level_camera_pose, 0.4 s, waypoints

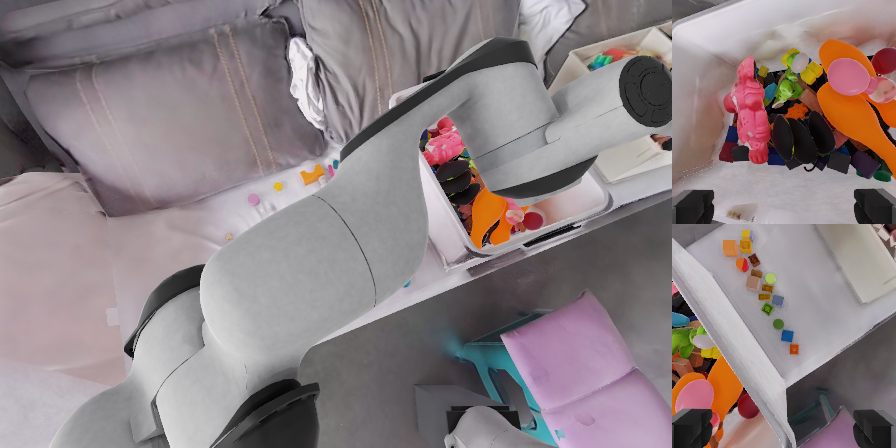R 579 483 349, 1 100 4, 98 0 -21, 78. L 291 486 320, 0 93 37, 36 35 -87, 78. Camera 849, 0 94 35, 100 0 0
R645621337501600504598500479078 L573621330500593537536535413078

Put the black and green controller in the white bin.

done
